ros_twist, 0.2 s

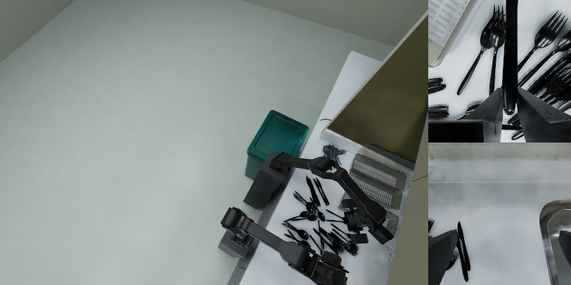R 353 -229 282, 78 -1 -63, -1 -100 0, 85. L 399 84 114, 10 9 -99, 55 -84 -3, 9. Camera -63 -363 1263, -23 37 -90, 85 52 0

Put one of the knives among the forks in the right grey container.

right_twist: {linear: {x: 0.000, y: 0.000, z: 0.000}, angular: {x: 0.00, y: 0.00, z: 0.00}}
right_gripper: {position: 0.085}
left_twist: {linear: {x: 0.016, y: 0.268, z: 0.006}, angular: {x: 0.33, y: 0.14, z: -1.27}}
left_gripper: {position: 0.006}
